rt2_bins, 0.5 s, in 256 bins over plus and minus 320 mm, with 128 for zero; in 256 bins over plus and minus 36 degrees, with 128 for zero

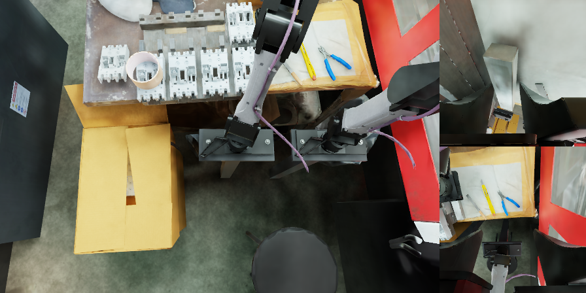R 274 -187 306, 46 0 -89, 0 -100 0, 87. L 300 55 23, -7 27 -96, 6 -96 -27, 42. Camera -187 218 795, 22 -3 -98, -1 -100 3

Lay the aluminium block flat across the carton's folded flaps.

0 128 128 128 128 128 128 0 127 121 127 97 115 128 152
